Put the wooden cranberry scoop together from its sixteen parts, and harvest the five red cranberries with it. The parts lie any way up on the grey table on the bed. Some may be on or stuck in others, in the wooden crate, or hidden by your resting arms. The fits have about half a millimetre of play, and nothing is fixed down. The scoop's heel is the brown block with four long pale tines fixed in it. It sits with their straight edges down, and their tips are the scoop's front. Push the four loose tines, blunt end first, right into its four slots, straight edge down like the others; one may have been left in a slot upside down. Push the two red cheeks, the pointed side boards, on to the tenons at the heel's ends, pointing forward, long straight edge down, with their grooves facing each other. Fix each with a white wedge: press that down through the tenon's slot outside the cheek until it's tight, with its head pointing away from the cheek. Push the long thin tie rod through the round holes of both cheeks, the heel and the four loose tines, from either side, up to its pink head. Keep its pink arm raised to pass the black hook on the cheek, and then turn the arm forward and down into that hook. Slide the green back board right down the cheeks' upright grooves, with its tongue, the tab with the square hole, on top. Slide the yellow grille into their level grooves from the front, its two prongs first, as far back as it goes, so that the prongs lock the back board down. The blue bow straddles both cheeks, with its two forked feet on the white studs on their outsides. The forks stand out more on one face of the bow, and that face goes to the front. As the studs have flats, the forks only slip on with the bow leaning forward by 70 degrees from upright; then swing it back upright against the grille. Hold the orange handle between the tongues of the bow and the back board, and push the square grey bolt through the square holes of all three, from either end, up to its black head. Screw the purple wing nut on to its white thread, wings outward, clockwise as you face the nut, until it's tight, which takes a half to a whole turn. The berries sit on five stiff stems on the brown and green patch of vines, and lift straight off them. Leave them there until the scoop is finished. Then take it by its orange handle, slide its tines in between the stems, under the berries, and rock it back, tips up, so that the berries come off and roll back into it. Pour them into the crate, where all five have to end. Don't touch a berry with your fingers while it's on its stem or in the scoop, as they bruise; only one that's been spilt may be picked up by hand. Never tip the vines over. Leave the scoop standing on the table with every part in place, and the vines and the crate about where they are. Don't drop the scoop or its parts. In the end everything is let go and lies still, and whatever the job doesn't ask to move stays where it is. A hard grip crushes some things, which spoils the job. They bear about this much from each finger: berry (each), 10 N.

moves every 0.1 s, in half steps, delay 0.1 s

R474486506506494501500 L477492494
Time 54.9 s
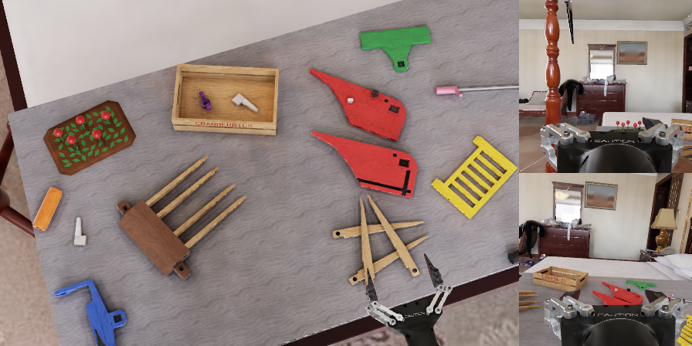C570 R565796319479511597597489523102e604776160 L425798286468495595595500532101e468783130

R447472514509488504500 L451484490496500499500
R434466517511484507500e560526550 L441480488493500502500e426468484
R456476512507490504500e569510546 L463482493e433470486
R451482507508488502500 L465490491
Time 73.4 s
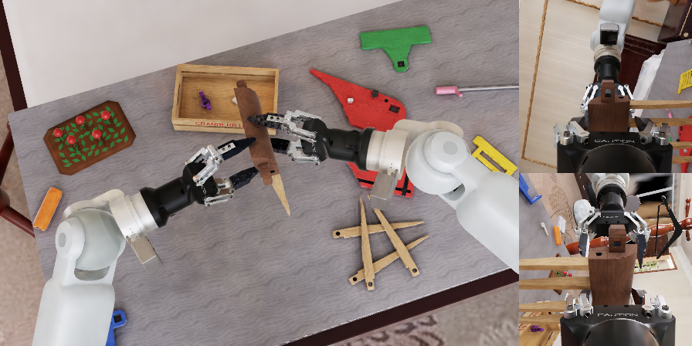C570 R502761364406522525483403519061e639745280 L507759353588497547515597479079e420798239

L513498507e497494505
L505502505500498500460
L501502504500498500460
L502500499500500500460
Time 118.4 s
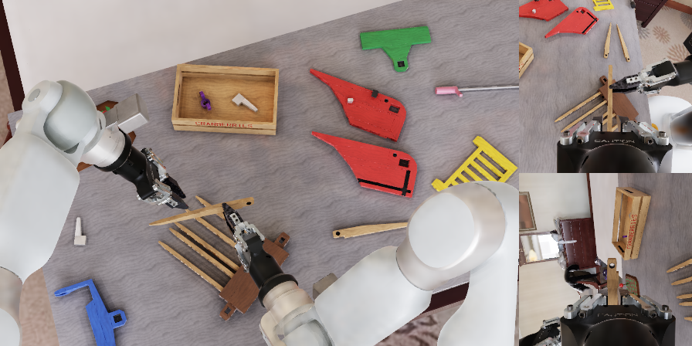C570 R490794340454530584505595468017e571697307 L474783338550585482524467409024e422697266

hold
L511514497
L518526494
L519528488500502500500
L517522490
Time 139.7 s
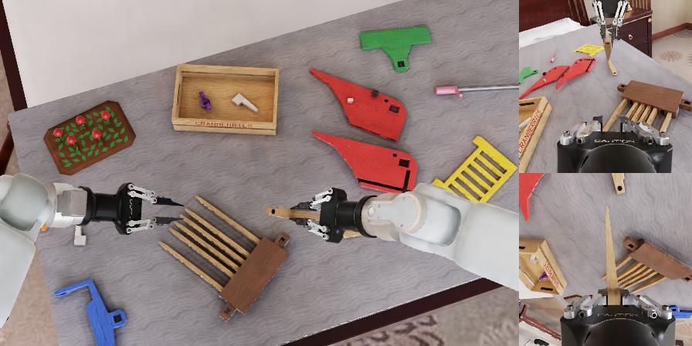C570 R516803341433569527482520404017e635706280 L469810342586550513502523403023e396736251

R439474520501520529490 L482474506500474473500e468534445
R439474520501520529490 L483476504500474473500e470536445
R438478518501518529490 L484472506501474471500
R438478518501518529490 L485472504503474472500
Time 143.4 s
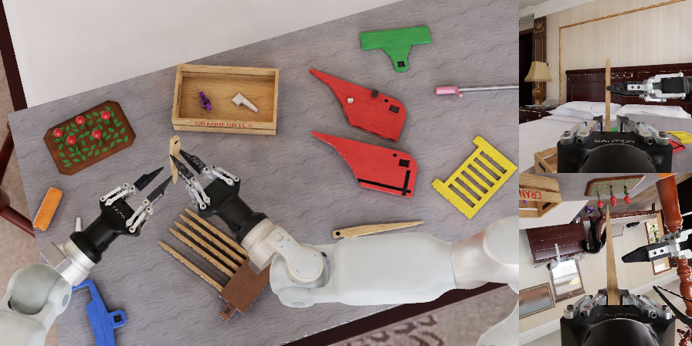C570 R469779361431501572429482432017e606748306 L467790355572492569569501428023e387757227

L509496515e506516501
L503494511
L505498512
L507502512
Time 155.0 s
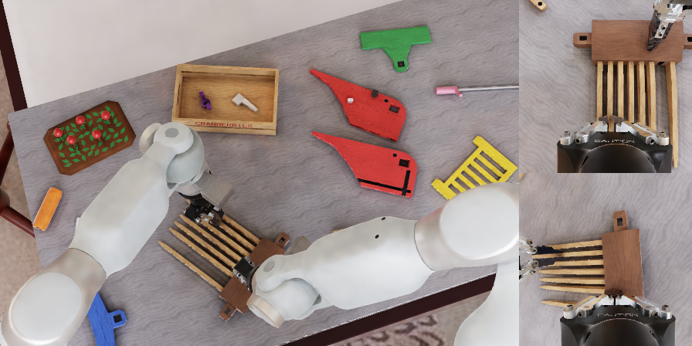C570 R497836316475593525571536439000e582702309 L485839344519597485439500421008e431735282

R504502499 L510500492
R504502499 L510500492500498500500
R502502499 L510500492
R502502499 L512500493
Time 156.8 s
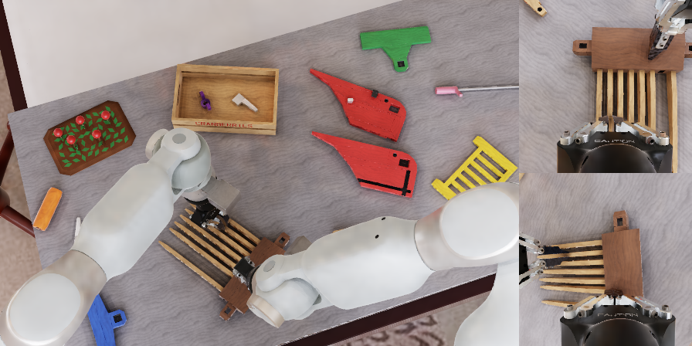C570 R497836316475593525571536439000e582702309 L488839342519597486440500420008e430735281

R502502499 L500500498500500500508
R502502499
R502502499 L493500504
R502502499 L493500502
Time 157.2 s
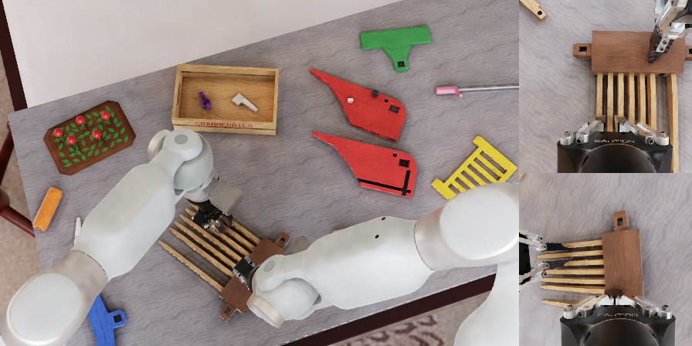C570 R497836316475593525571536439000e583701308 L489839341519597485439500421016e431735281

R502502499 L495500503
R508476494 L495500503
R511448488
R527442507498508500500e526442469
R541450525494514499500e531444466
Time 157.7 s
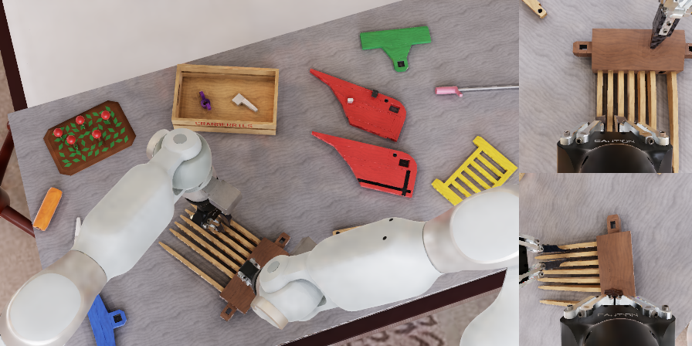C570 R502830314478595523570532436000e586697306 L488839341519597486439500420016e430735281

R548462530495516497500
R547472534497518497500
R553480536494520499500
R558484539492522498500
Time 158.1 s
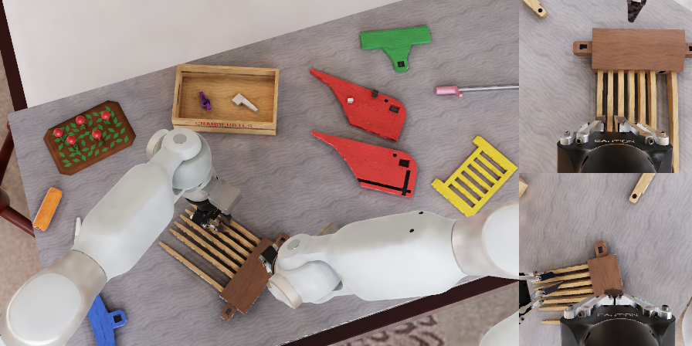C570 R514825319485597519562525425000e592690301 L488839342519597486439500420016e430735281

R532488528498512500500e509476482
R530490528498512500537e502476484
R548490532495516497537
R558490541493520496529
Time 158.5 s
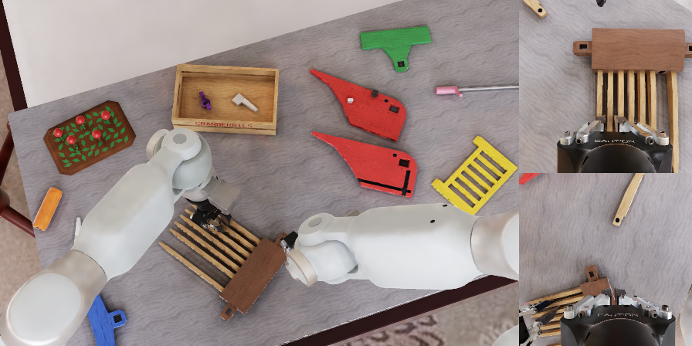C570 R525825323490598516553519418027e596687297 L488839342519597486439500420016e430735281

R530490528498512500510
R530492530498512500500
R548496532495518497500
R560496541495522497500
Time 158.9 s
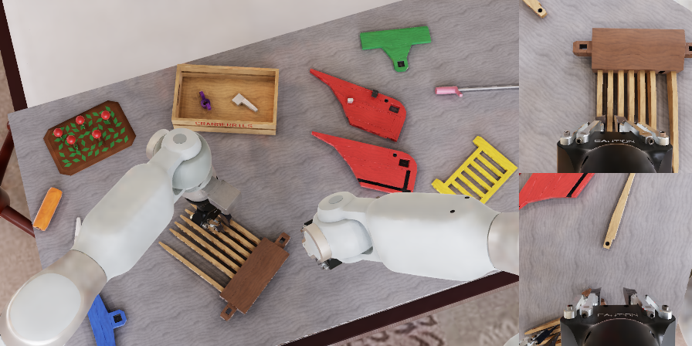C570 R535825328494599511544513411036e600687296 L488839342519597486439500420016e430735281

R532494528498512500500e506492491
R532496528496512499500e501492494
R545498534495516497500
R548500539497518497500
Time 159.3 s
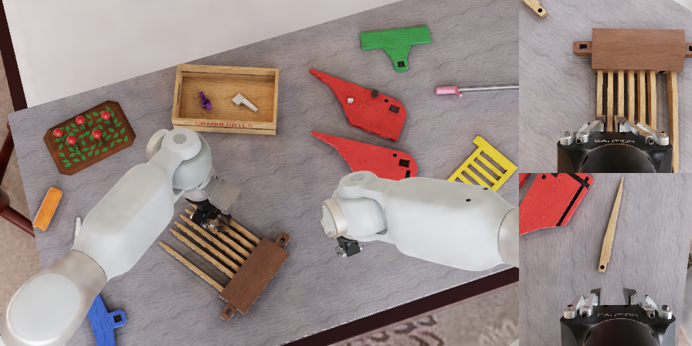C570 R545825332498600506534506406036e602687295 L488839342519597486439500420016e430735281

R532500528496514499500
R525504523498510500500
R521508522498508500500
R517508516498506500500
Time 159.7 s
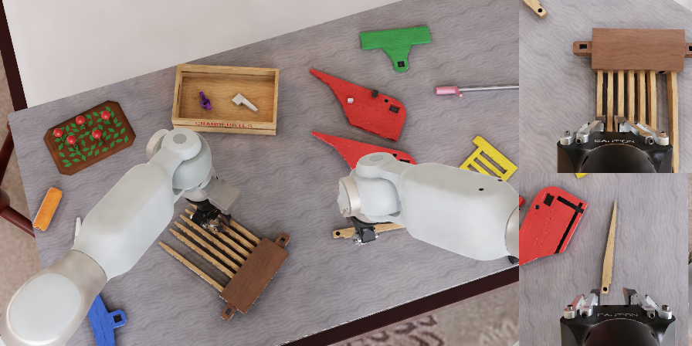C570 R552827336501600503526502403036e604688295 L488839342519597486439500420016e430735281

R513506515500506500500
R509504513
R507504512500504500500
R505502514
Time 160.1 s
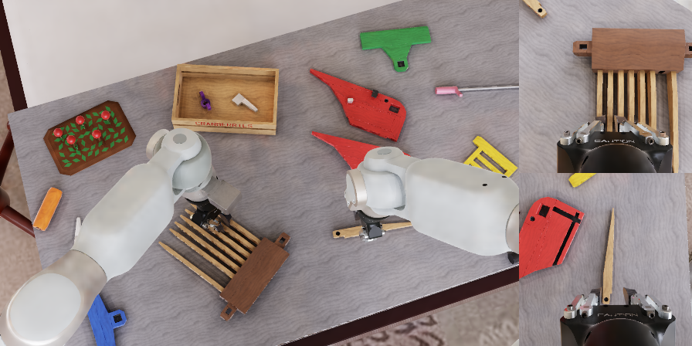C570 R555828338502600501522501403036e604689295 L488839342519597486439500420016e430735281

R505502514500504500500
R505502512
R503500511
R498498508
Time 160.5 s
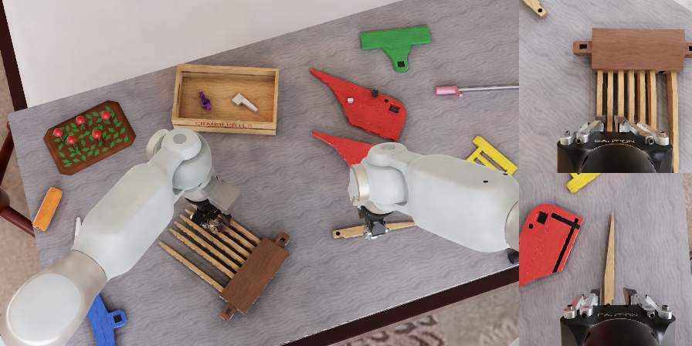C570 R557830339503600500520500402036e604690296 L488839342519597486439500420016e430735281

R494498507
R494496507
R494496507
R494496507
R494496507
R497496503
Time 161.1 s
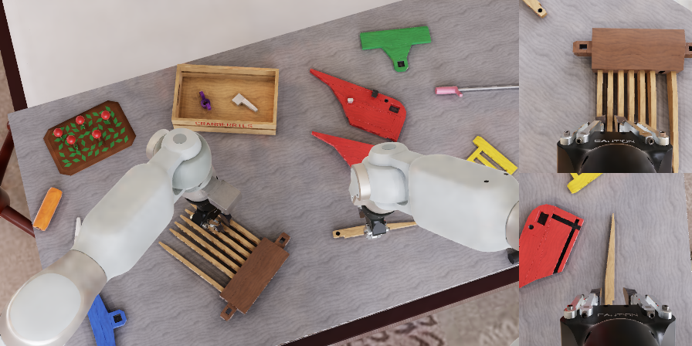C570 R557830339502600501520500402036e604690296 L488839342519597486439500420016e430735281

R497498503
hold
hold
hold
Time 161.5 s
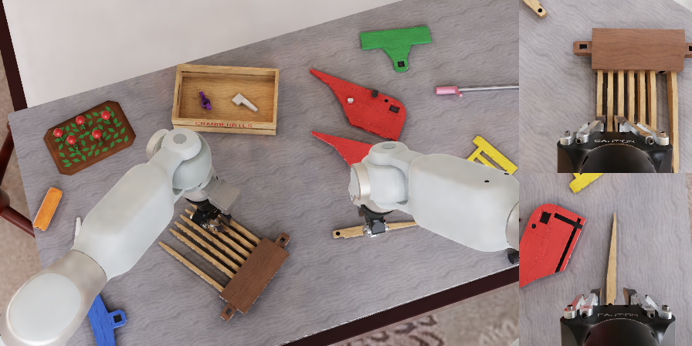C570 R557829340502600501520501402036e604691297 L488839342519597486439500420016e430735281

hold
R500526500
R500550500
R501554494
R499546498
R498534500
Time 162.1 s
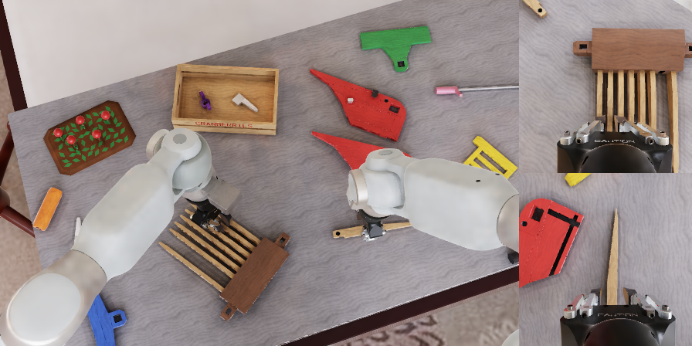C570 R557839340502600502520501402036e603695300 L488839342519597486439500420016e430735281

R500526498
R500512498498500500464
R499504498498500500464
R498500501500500500476
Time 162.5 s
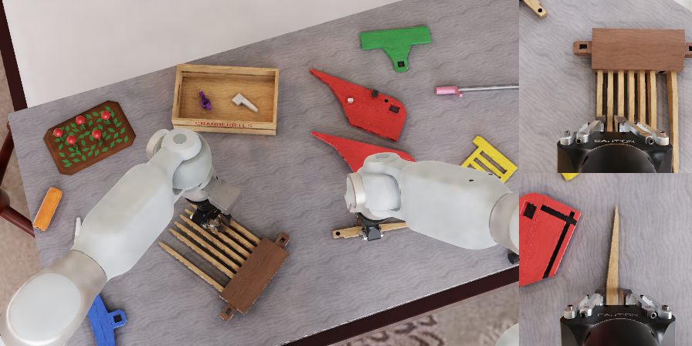C570 R557842340502600501521501402017e602698301 L488839342519597486439500420016e430735281

R498500500500502500484
R500500498500502500484
R500500498500500500484
R500488498
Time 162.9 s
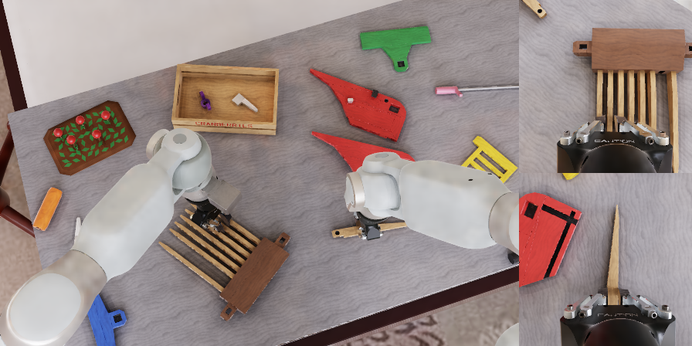C570 R557842340502600501520501402017e602697301 L488839342519597486439500420016e430735281

R500474500
R501448502
R504430501
R501452502
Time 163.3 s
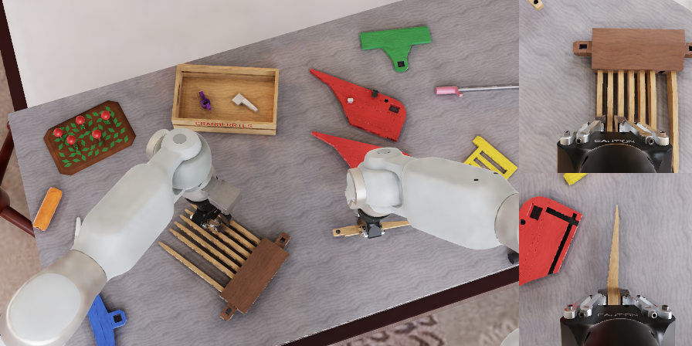C570 R557833339502600500520500402017e603694299 L488839342519597486439500420016e430735281

R501484502
R504500499
hold
hold
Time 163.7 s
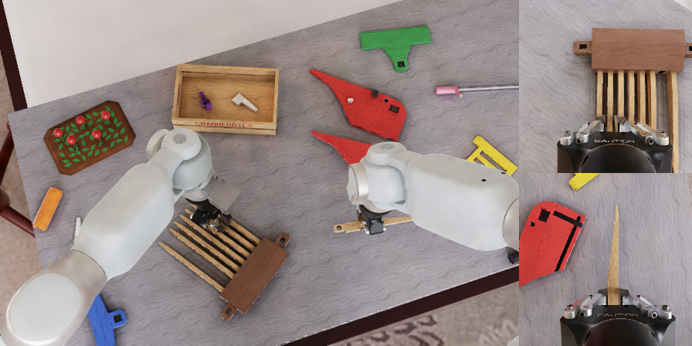C570 R557831340502600501520501402017e604690296 L488839342519597486439500420016e430733281

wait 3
R474472489505488505490 L495472503
R447446481512474509490 L490444508
R430440475516468512490 L474432531512502503500
R430448473516468512490 L460440548523506506500
R439460473512472511490 L453452548525508506500
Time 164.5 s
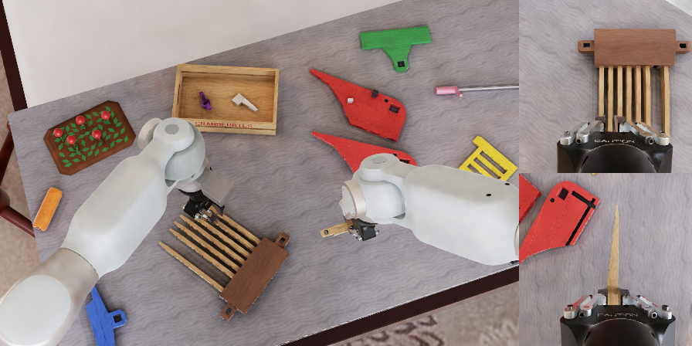C570 R546820336494599511539512409017e606685291 L482827348516598493438505422016e427728279

R444464476510474511490 L455462542525508506500
R455472481508478508490 L463474534521508505500
R453472480510478509490 L464470530521510505508
R448468479512476509490 L460464536524510504508
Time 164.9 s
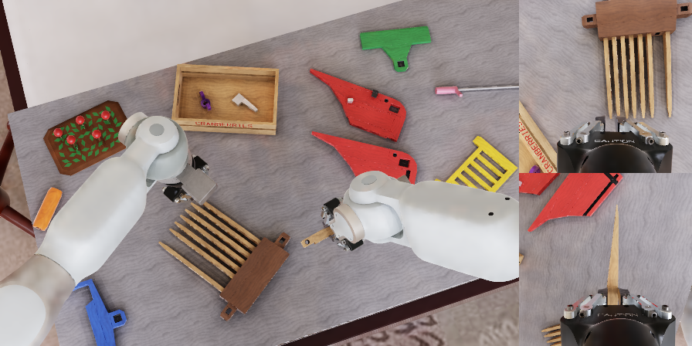C570 R536814332486598516553522418017e607681288 L474821356512599510433515428018e421722275

R453472480508480508490 L464466530520508503506
R453472480508478508490 L465464526520510503500e465492473
R447470481512474509490 L463458526524514504500e459492467
R455474481510480509490 L472462520520512501500
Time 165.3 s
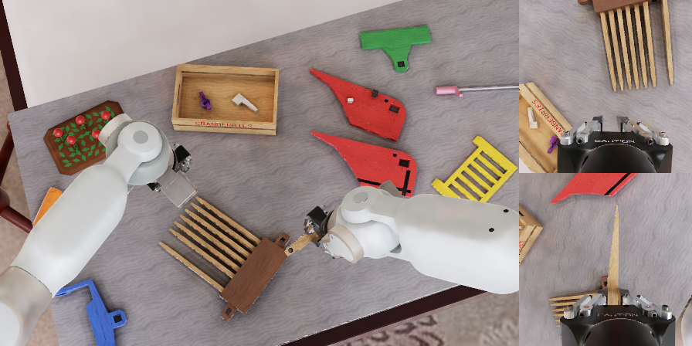C570 R526808329477595521564531430017e608679285 L465813364510596526427525437024e415718270

R456474479508480508490 L474458514518514500500
R446468478510474509490 L470450513522518501500
R455474483509480506490 L471458509518512500500
R455474481511480507490e507502498 L476458496517514498500
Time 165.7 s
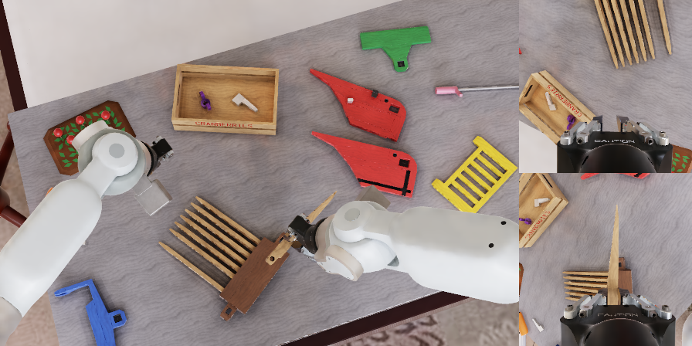C570 R517803325469592523571539442017e609678284 L458803367513592538421532448024e407716262

R444468476512472509490e509504498 L475448492521522499500
R456476479508480508490 L477458492515514499500
R459478482508482508490 L487460478514516495500e460508451
R448470479510474509490 L492450465516524494500e449512432
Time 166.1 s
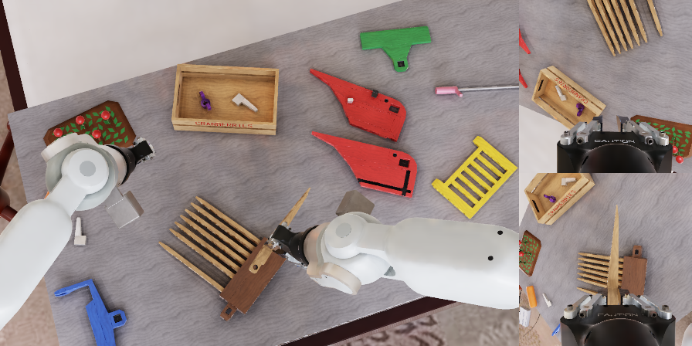C570 R509798322460588524577547457017e609678283 L455795366519586547415538465024e399715252

R457476481508480508490 L486460472512516495500
R461478484509482506490 L499464463510516492500
R456476479509478506490e481482495 L507462446511522488500
R455474481510478509490e477478492 L499462444509518490500
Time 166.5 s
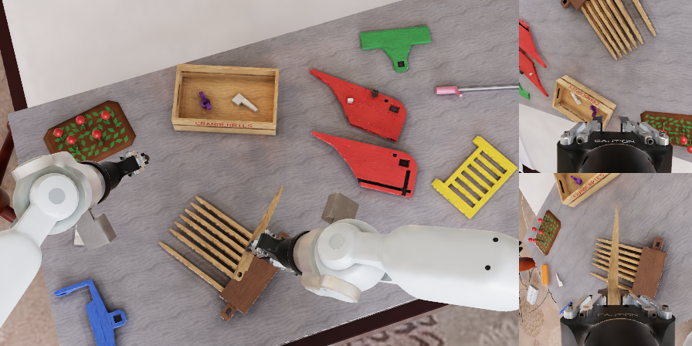C570 R499792318451584523580554473017e608676283 L453786358531580551413546481024e392717240

R461478482511480507490 L508466442507516489500
R460480480509480506490 L518466436505518487500
R454476478509478506490 L514470433505518487500
R472486487505486503490e475480494 L508480461504510491500
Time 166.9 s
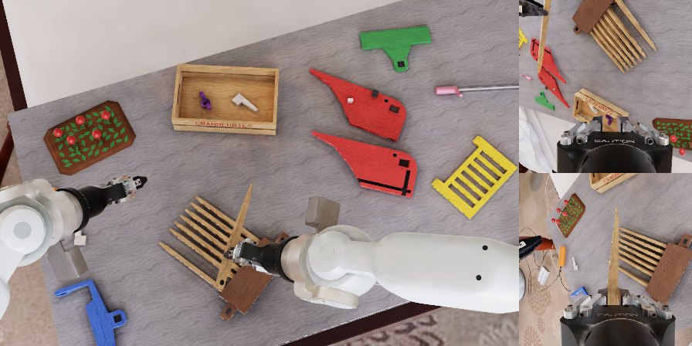C570 R491788315444580521580559489017e604673282 L454780346544575549416553493024e386719228

R472486489505488505490e471476491 L514484458502510490500
R464480487509482506490 L524478442501514488500
R459478484511478507490 L522476433501514486500
R472486489505488503490 L514482458502508490500
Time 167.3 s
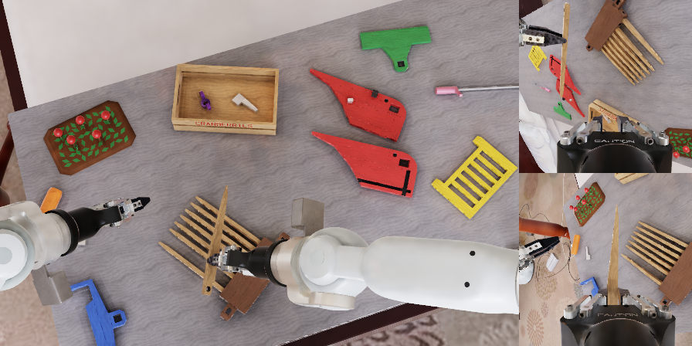C570 R484784312438576519577563502017e599670281 L458776335554571546420560501024e383721219

R472488489505488503490e466474488 L516486459500508490500
R465482485507484506490e459470484 L525482447499512485500
R470482489507484504490 L522486446501510488500
R475486492505488503490 L513492456499508494500
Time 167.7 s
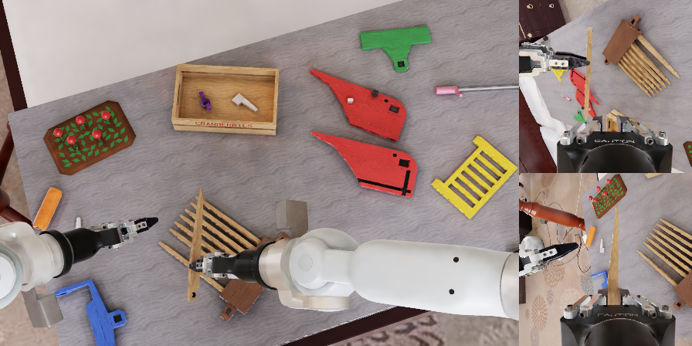C570 R478781310434573515575565512017e594666279 L461773327563565543426567507024e383718212

R485492494503494503490e469478484 L517494463498506493500e507466479
R495500495e464472479 L515498471499504496500
L519498474499506494500
L515496481499504494500e504486493
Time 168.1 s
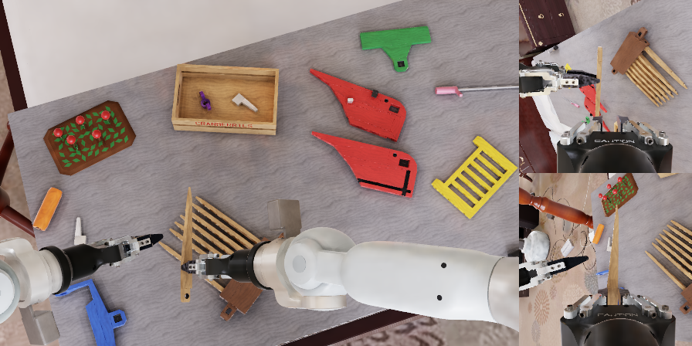C570 R477780310432572515574566515017e590663277 L464772321568562540430571509024e384713208

Re475484486 L512498484499504496500
Re469480482 L514498485
L510500486499502498500
L512498484499504496500
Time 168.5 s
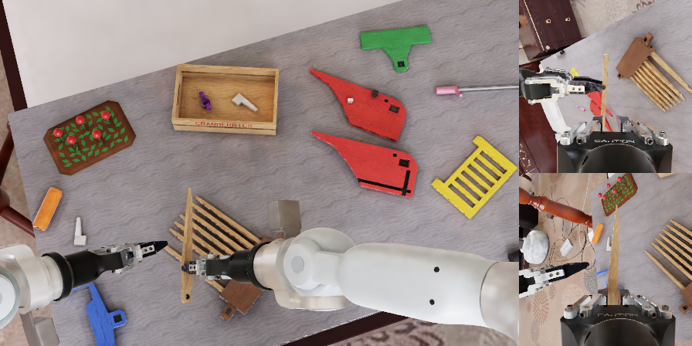C570 R477780309432572515574566515017e587661275 L466771318569561538431572510024e384711206

L512498486
Re481488487 L506502491
Re480488489 L505500495
L503500497
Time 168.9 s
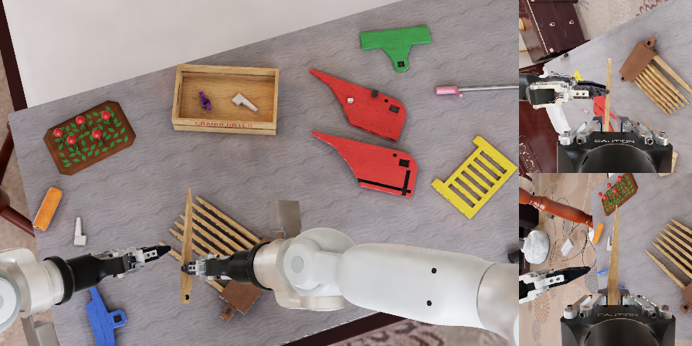C570 R476780309432572515574566515017e586660274 L467771317571560537432573511024e384710206

L503500497
L503500497
L503500497
hold
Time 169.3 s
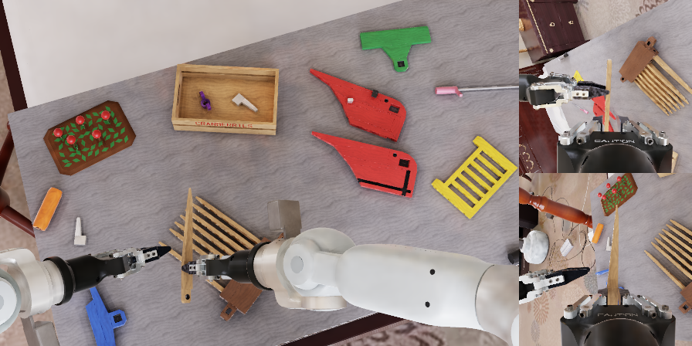C570 R476780309432572515574566515017e585660274 L467771316571560537432573511024e384710206

hold
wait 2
L515510508502500499500
L526520512
L527522507
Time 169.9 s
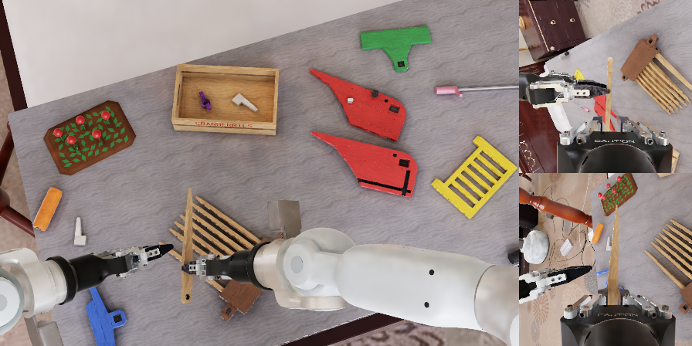C570 R476780309432572515574566515017e585660273 L470773318571559538433574511024e385709207

L523516508502504500500
L519512507e509478523
L515512506e512474519
L511512507
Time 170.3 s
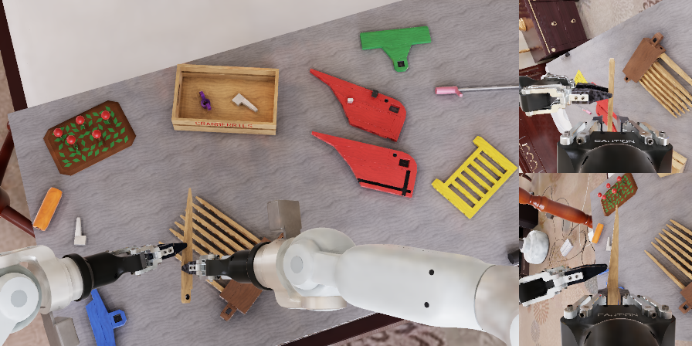C570 R476780309432572515574566515017e585660273 L474775319572558538433574513024e386707212

L509508504
L510508502
L511508505
L512508503e512476517
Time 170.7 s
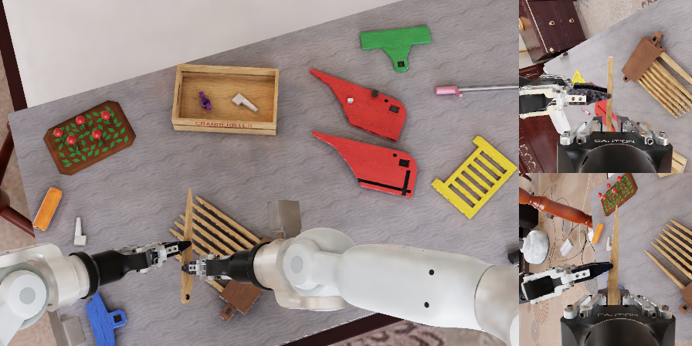C570 R476780309432572515574566515017e585660273 L475777320571559538433573513024e387705214

L508504502500500500476e510478511
L502504500500500502476
L500502500502500500486
L500500500502500500494
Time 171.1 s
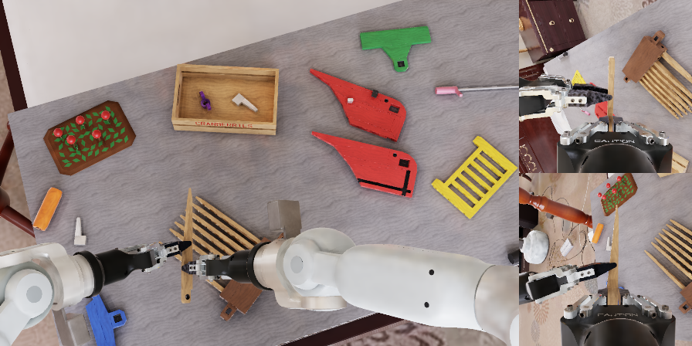C570 R477780309432572515574566515017e585660273 L476778321571559538433573513007e388703215

L500500500500500500494
L500500500500500500494
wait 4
R498498501500500500514
R498498501500500500513
R500500500500500500511
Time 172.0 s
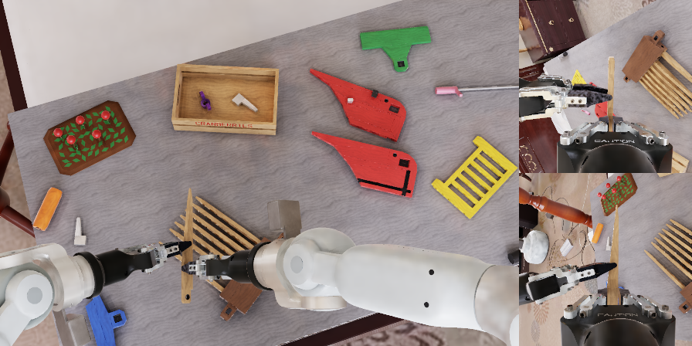C570 R476780309432572515574566515026e585660273 L476778320571559538433573513008e388703215

hold
hold
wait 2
R511490498
R519478497
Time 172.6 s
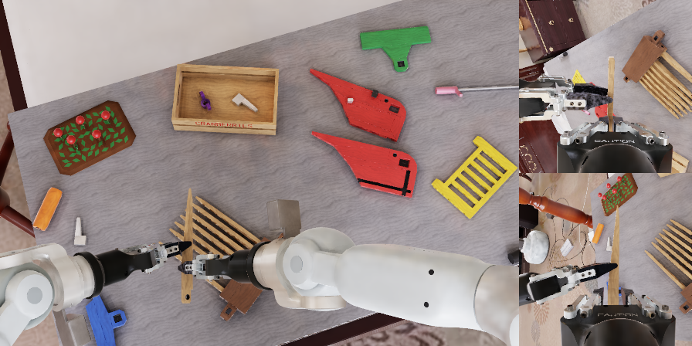C570 R477779309432572514574566515029e587659272 L476778320571559538433573513008e388703215

R532464495
R538458495
R523472497e519486464
R506490501e498490483
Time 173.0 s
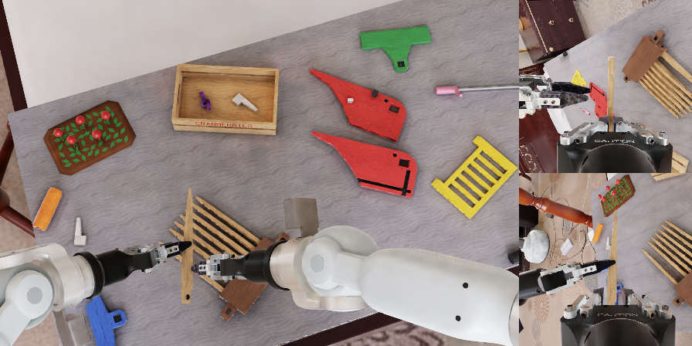C570 R483772308432572515573566515029e592658266 L476778320571559538433573513008e388703215

hold
hold
hold
L497508505494490509494
L493516511488480516494
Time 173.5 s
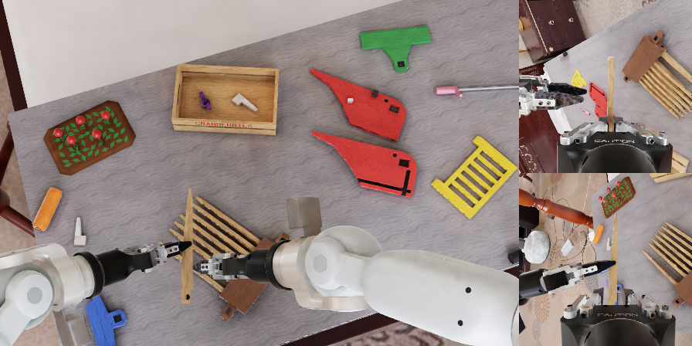C570 R483772308432572515574566515029e592657265 L475779321568561540431572509008e389701216

L501526506485478519494
Re484490490 L497540505485476521494
R512524503486506497500e478496505 L497548503485478521494
R525548508475514492500 L497550503483478519494
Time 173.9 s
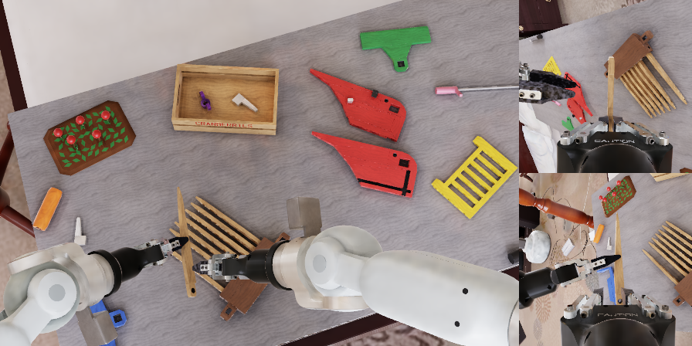C570 R484774308433573513574566511029e590657266 L474785323551574544422561488008e394693221

R526562511473516491500 L499546506486480517494
R523568508475512494500 L499544504487482518494
R519562507479510495500 L500536502488486514494
R517562508481512493500 L501534502489486512494e523492541
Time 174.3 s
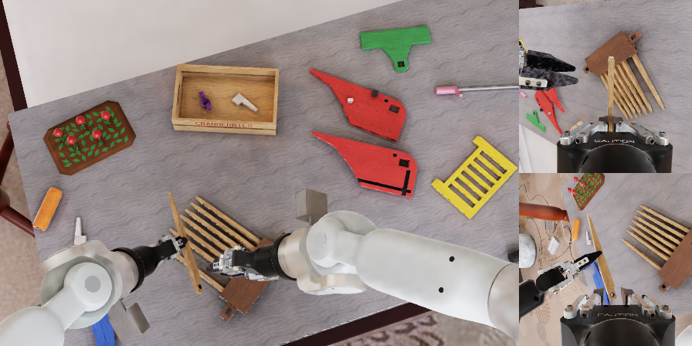C570 R489787309438578505578562492029e587661274 L473793324536583542418550471008e401686230

R517566506481512493500e495538554 L497536505491484512494e524494543
R519570505479512495500e502544558 L499534506491486512494
R513566505478512497500 L496534507488484514493
R515570506479510495500 L498534510490484514494
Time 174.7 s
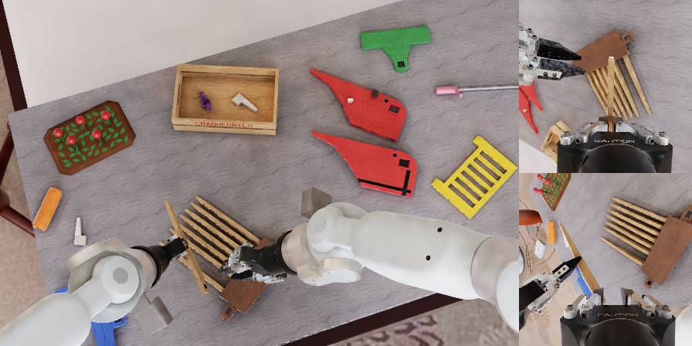C570 R492800310442581499579557477029e585668284 L472801325522589540419539457008e407685239

R517572506479510493500 L498536510491486512494
R511544507489508495500e506536534 L501524504494492507494e517506531
R509544506488508497471e512540534 L499522506494490509493
R507556504484510498471 L496530507491484510494
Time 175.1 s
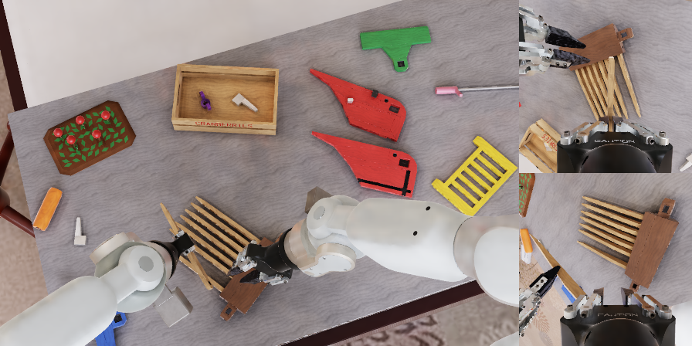C570 R495811311444583493579550466018e583676293 L471806326512592536421531448008e413684247

R514572503481510495482 L500538510491484512494
R509544504488506497500 L501524506494492509493
R503544505492506498500e504542528 L501526506492490508493
R501560502488506497500e502558535 L496536509491482512493
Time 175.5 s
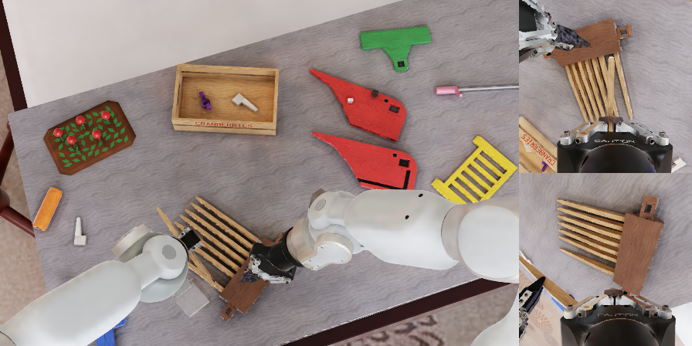C570 R497822311446583488579545457000e582685300 L470812327502595531424522438008e420686256

R502564500488506497500 L500540510491486512493
R496544501494504499500 L500548510488484514493e533542558
R488532499 L493560513486476517493e537558567
R488522499e499526512 L502564509486480513493
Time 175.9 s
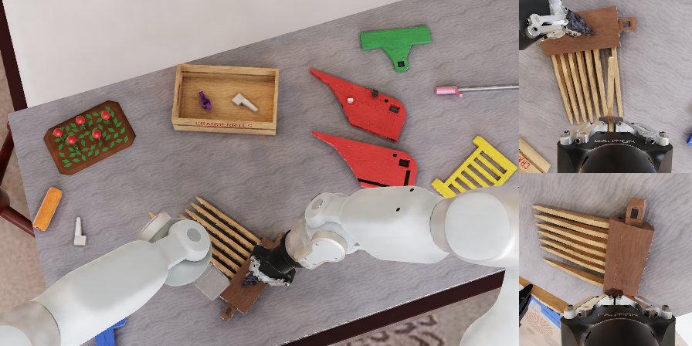C570 R497833311447584485578541452000e582693305 L468822328487597522433507426008e427692266

R494514499e506520508 L503554511491486510493
R496506501 L500544508494488509493e512554536
R495504503 L499530504497492505493e495550521
R495504503 L505526503
